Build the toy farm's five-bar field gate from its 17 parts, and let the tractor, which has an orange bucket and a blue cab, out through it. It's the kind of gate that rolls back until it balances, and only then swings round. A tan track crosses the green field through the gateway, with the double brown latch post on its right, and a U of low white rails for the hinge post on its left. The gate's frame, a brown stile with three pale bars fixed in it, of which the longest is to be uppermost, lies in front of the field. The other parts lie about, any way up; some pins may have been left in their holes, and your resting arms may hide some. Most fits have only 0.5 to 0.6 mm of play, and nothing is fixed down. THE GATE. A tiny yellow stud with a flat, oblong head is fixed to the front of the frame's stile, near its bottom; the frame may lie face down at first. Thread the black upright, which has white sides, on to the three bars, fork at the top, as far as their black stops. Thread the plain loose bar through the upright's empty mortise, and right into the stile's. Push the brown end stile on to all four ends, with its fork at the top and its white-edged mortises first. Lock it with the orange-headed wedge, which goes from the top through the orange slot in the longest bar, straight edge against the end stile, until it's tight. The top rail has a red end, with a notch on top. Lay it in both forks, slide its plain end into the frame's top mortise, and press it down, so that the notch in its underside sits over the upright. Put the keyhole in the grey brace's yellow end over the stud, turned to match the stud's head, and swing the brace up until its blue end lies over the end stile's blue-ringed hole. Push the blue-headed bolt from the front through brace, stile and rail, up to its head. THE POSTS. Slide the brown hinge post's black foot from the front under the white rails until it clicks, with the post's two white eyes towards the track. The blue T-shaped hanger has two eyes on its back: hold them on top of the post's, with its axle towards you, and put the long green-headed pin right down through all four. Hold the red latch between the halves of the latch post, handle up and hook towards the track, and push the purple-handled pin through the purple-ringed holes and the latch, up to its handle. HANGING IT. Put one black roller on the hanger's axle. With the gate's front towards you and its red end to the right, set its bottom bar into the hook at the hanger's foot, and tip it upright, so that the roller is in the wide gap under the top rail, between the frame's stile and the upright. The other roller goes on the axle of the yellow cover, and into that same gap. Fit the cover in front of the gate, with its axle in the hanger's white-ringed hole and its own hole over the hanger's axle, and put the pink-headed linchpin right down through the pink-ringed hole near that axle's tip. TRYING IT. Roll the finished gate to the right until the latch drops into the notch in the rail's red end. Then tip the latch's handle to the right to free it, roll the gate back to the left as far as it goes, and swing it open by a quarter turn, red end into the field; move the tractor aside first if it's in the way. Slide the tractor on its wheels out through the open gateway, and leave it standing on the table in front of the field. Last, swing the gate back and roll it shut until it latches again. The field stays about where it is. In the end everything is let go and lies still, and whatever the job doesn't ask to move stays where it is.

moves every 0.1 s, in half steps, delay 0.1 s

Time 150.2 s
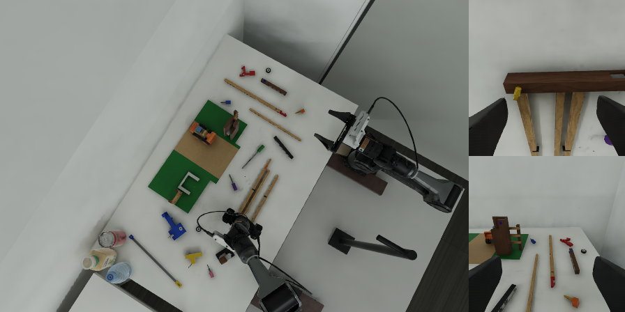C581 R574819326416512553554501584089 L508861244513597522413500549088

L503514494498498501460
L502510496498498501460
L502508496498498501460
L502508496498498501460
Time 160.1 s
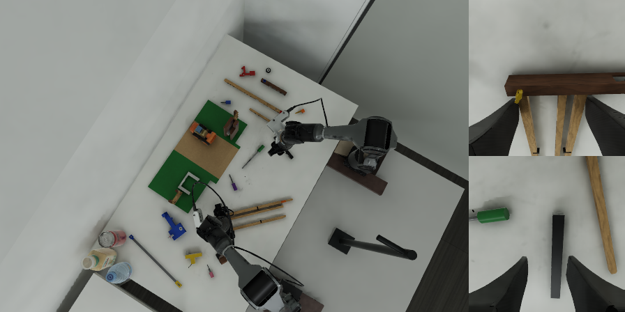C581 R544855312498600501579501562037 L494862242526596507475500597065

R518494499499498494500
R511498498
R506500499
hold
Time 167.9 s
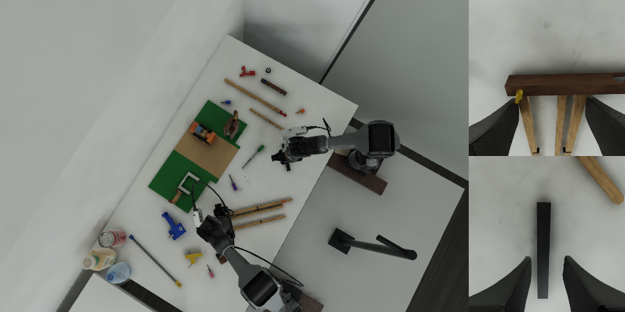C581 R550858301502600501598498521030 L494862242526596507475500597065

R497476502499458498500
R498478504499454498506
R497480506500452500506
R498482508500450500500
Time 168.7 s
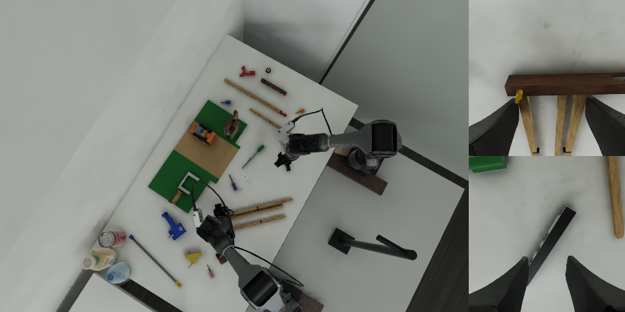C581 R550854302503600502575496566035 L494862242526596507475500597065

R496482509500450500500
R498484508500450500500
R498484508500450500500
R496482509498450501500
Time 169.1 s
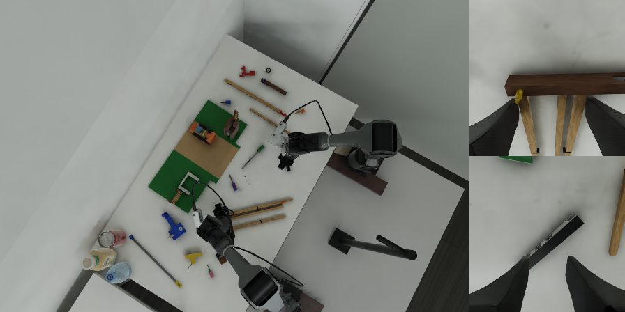C581 R551853303504600502553496584035 L494862242526596507475500597065

R496482509498452501500
R496482509498452501500
R495484508498450501500
R495484508498450501500
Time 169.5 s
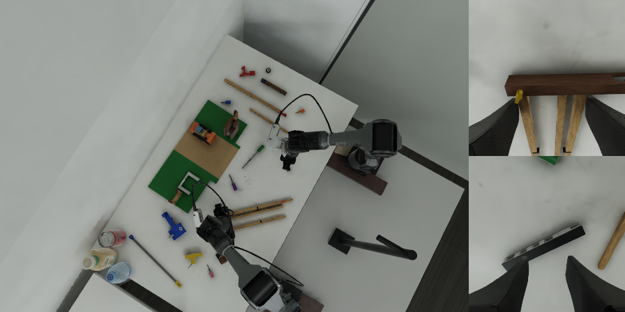C581 R551852305503600503528496596035 L494862242526596507475500597065

R497484506498450501500
R497484506498452501500
R497484506498452501500
R495484508498452501500
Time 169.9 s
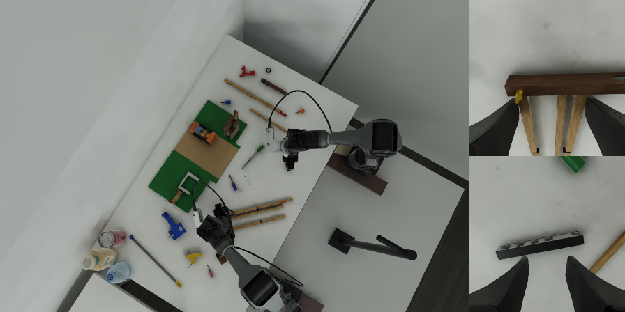C581 R551852306503600503500497600035 L494862242526596507475500597065

R495484508498450501500
R497486506498450501500
R497486506498450501500
R497486506498452501500
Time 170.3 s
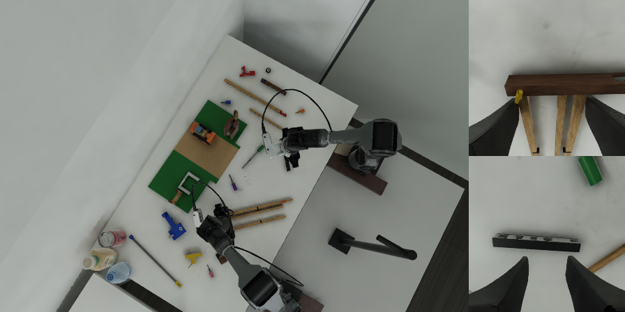C581 R550851308502600503472497596035 L494862242526596507475500597065

R496486505498452501500
R496486505498452501500
R497486506497450499500
R497486506497450499500
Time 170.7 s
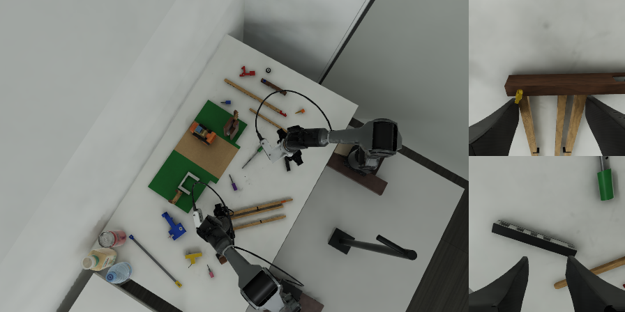C581 R550850309502600503450498587035 L494862242526596507475500597065

R497488506497450499500
R497490506497452499500
R499490505497452499500
R499492505497452499500
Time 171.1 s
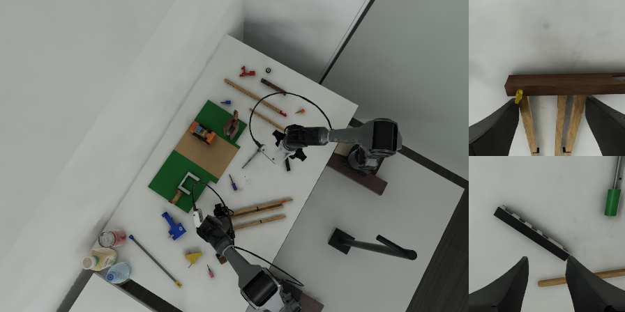C581 R549849310501600503425498567035 L494862242526596507475500597065

R499492505497450499500
R498492504497450499500
R498492504497452499500
R498492504496452498500
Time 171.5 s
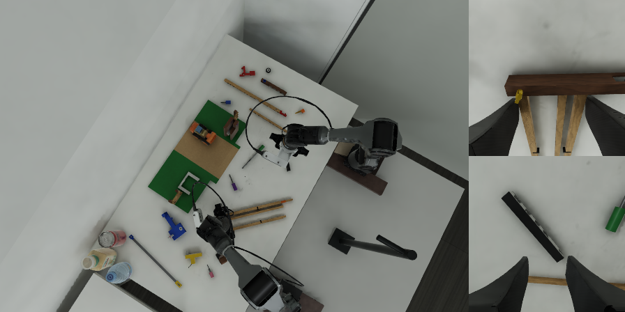C581 R548849311500600503410498543035 L494862242526596507475500597065

R499492505496452498500
R500494504496450498500
R500496504496450498500
R498498504497452499500
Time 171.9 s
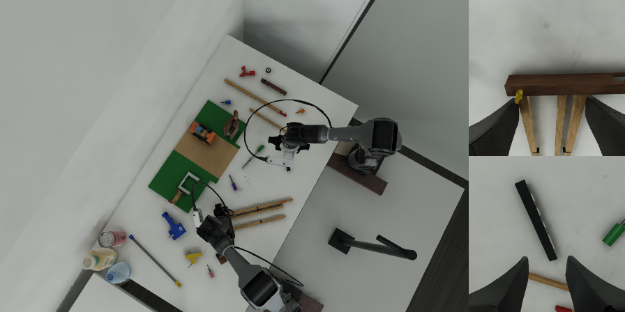C581 R548849313499600502401499517035 L494862242526596507475500597065

R496498505496452500500
R496500505496456500500
R495502503496460500500
R496508500498474501500
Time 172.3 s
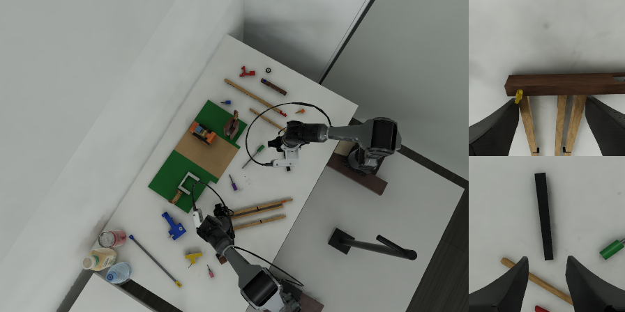C581 R547849314499600501401499490035 L494862242526596507475500597065

R496512500498486501500
R496516500
R499520498
R502520499
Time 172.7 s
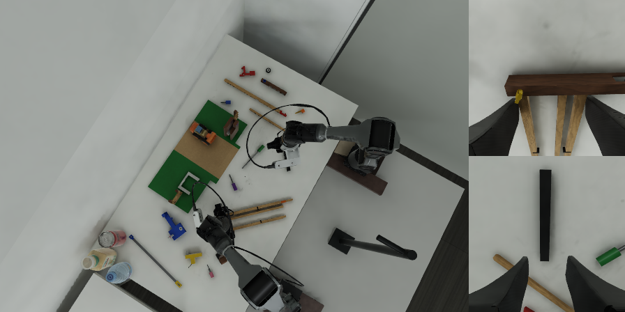C581 R546851314498600501402498481035 L494862242526596507475500597065

R503518498
R502512496
R502506496
R501502497
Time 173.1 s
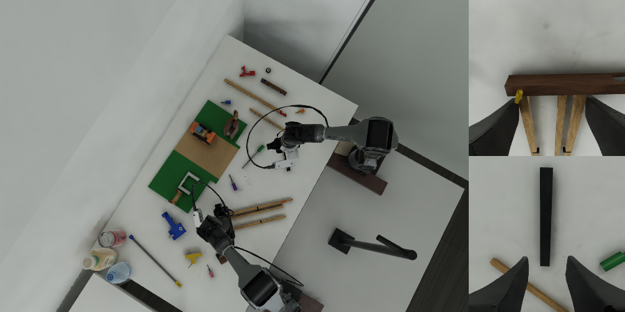C581 R546853314498600501402498481035 L494862242526596507475500597065

hold
hold
hold
hold
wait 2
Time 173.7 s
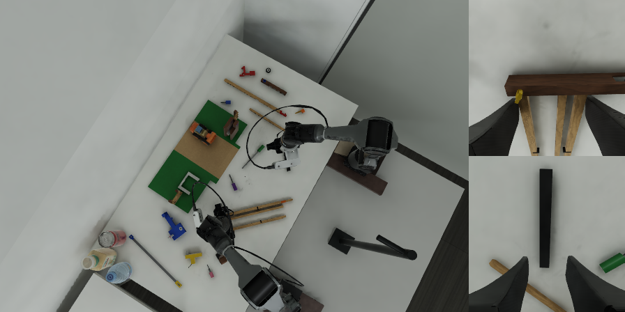C581 R546853314498600500402498481035 L494862242526596507475500597065

hold
hold
R503514505
R503526510
R503524510
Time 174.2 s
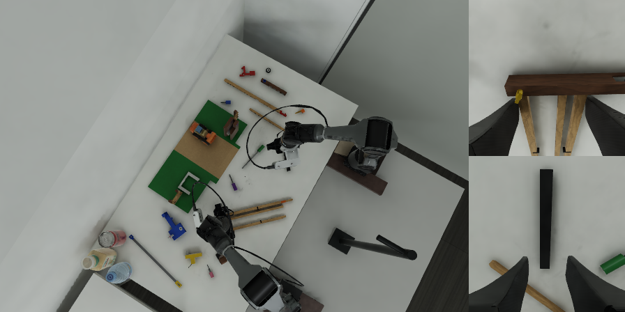C581 R547854314499600500402499481035 L494862242526596507475500597065

R501524506498500501500
R500522504
R499524503
R499518503
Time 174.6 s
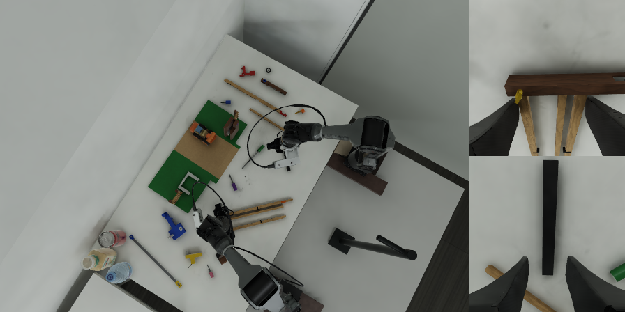C581 R547858315499600499402499481035 L494862242526596507475500597065

R499516503
R498516501
R500518500
R500518500
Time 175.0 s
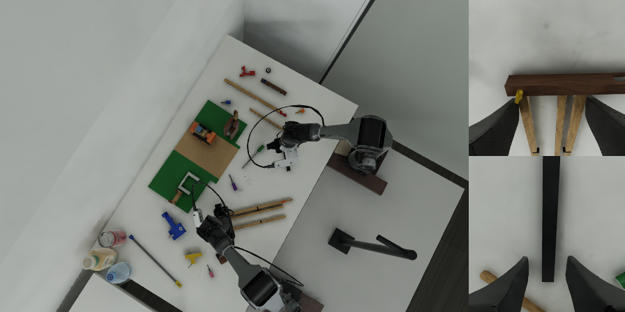C581 R547861315499600499402499481035 L494862242526596507475500597065

R500512500
R497506499
R497502499
hold
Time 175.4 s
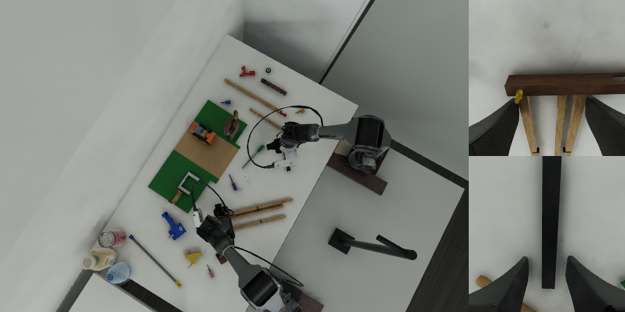C581 R547863315499600499402499481035 L494862242526596507475500597065

R499502498501500502465
R499500498501500502465
R500500500500500500480
R500500500500500500490
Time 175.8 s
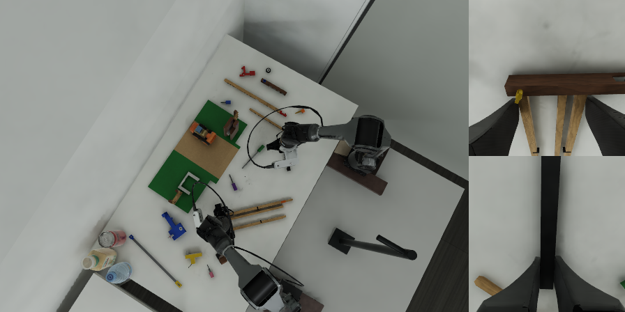C581 R547863315499600499402499481012 L494862242526596507475500597065

R500500500500500500490
R499500498500500500490
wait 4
R504480502 L499498498498500497490
R505460504502502499490 L500494496
R503436489 L500494496497498495490
R501420474502500499490 L501496495497496495490
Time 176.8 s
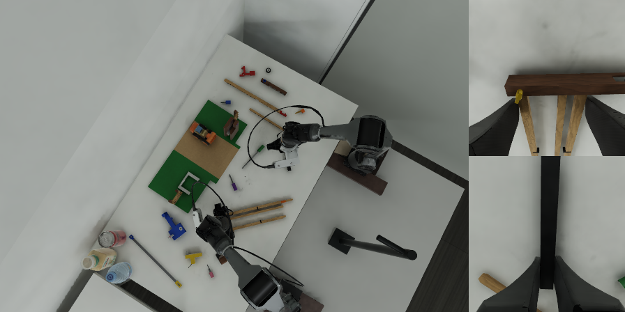C581 R547860315499600499402499482012 L494861242527596507475500597065

R500428472 L501498497
R505448453501496497490
R506466436
R509474420502496499490
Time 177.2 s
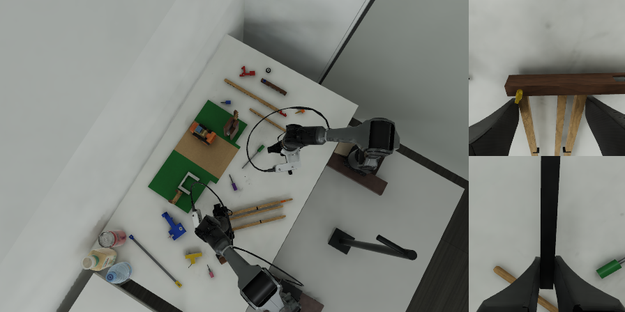C581 R547851309499600499402499481012 L494860242528596506474501597065

R511484417503496501490
R514494417501496502490
R520504419
R515504447
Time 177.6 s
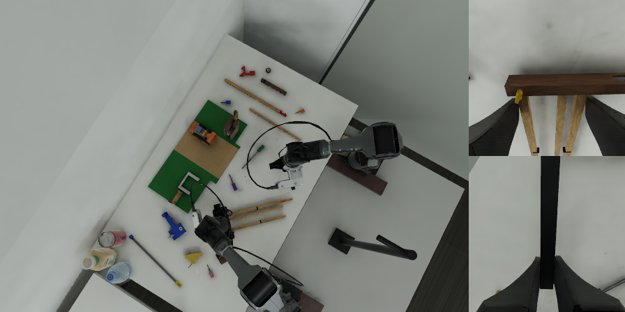C581 R549850294500600499402499479012 L494860242528596506474501597065

R516508449502498503490
R519514442
R527518431501496502490
R517512450
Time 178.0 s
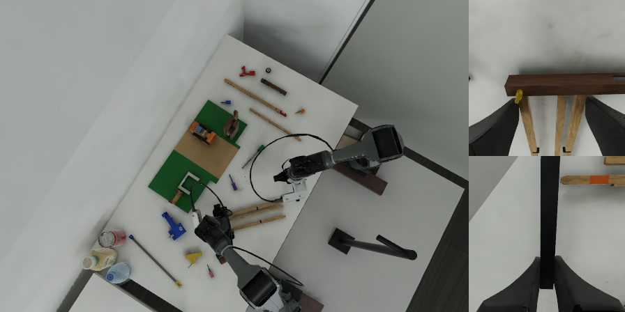C581 R553852284500600499403500477012 L494860242528596506474502597065

R515516459
R514522461501498502490
R515526463
R511522468
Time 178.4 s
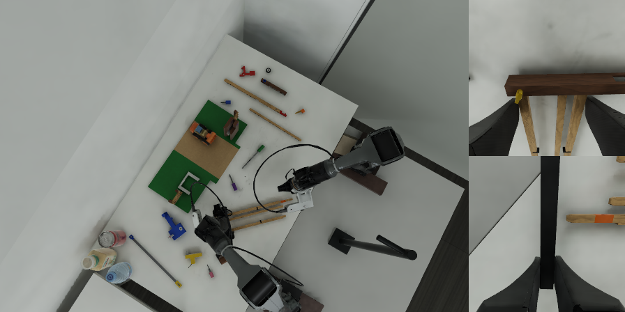C581 R556855277500600499403499476012 L494860242528596506474502597065

R507516477
R499516487
R494518494
R490520499500498500490
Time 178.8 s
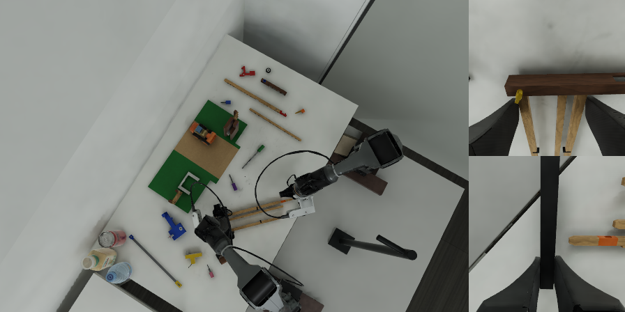C581 R557857273499600499403499476012 L494860242528596506474502597065

R490518499
R490518499
R489516497
R492512498
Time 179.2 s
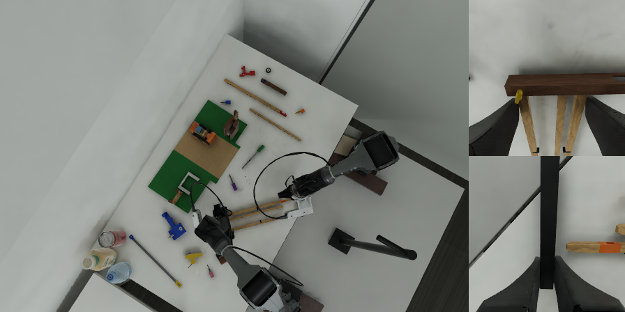C581 R556860272500600500403500475012 L494860242528596506474502596065

R492506498
R493502500
R495500499
R495498499
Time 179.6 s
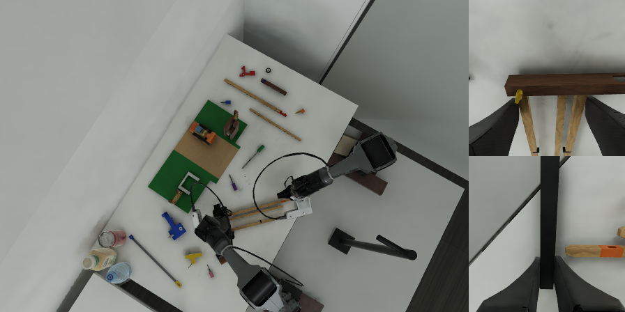C581 R556862272500600500403500475012 L494860242528596506474502596065

R495498499
R495500499
R495500499
R495498499
R497498499
hold
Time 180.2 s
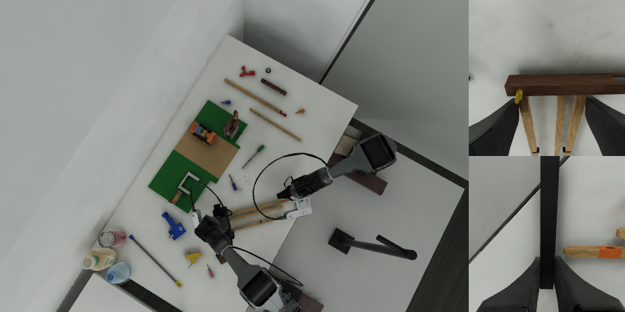C581 R555862272500600500403500474012 L494860242528596506474502596065

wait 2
R498498504
R496496505
R495494508
R495494508
R499494505
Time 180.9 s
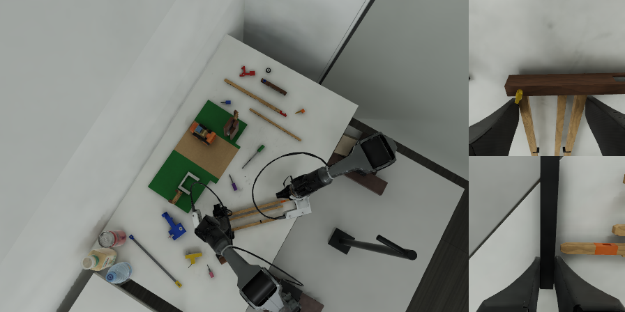C581 R555861273499600500403499475012 L494860242528596506474502596065

R499496503
R501496502
R501496502
R501496502
R501496502
R501496502
hold
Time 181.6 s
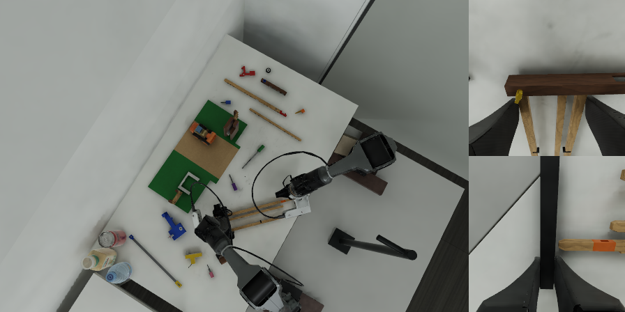C581 R554861273499600499403499475012 L494860242528596506474502596065

hold
hold
hold
hold
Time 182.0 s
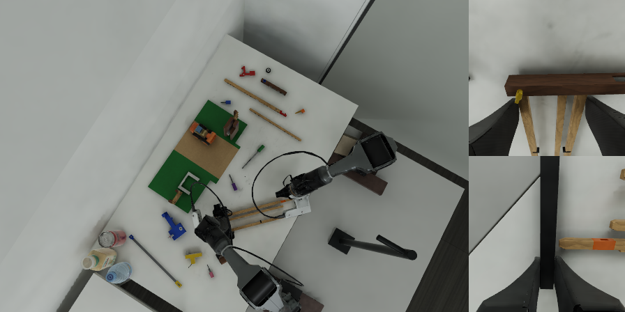C581 R554861273499600499403499475012 L494860242528596506474502596065

R500500500499500498490
R499502498498500497490
R494502497
R488502495
R484504496
